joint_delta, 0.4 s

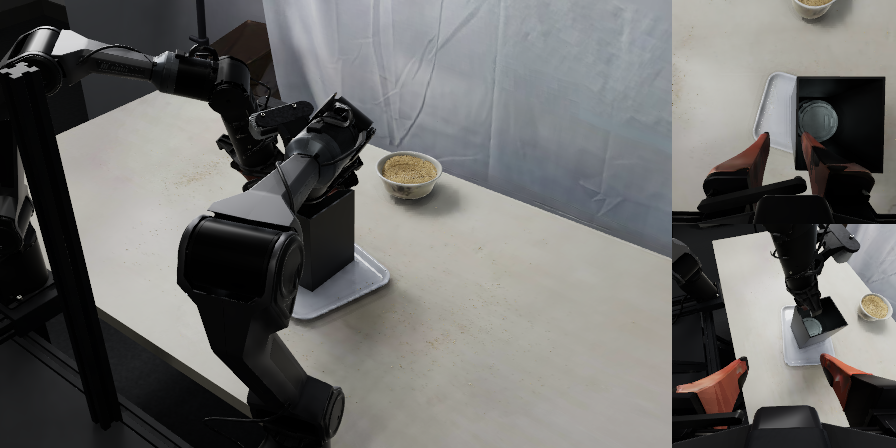R joints 18 65 -54 34 62 -64, 205 -108 245, 23 58 -78, 95 -31 4, 99. L joints -47 105 -83 14 61 -50, 322 45 146, 33 3 -94, 0 -100 -3, 38. Camera -454 -725 834, 63 52 -57, 63 -78 -1

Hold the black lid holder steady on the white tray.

R500500500500500500501 L421400532600522399532
